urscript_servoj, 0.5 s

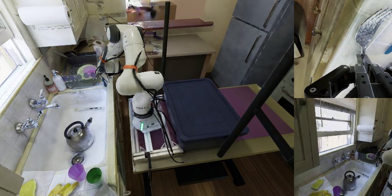R joints -85 47 17 -113 5 188 -15, 268 -654 28, 30 -41 -86, 90 42 12, 8. Camera 49 618 865, -10 -72 -69, -99 14 0
servoj([-1.4794, 0.8133, 0.3026, -1.9735, 0.0885, 3.2808, -0.2554])
rq_move(233)

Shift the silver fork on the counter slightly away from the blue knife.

servoj([-1.4765, 0.8133, 0.2982, -1.9776, 0.0885, 3.2888, -0.2554])
rq_move(248)
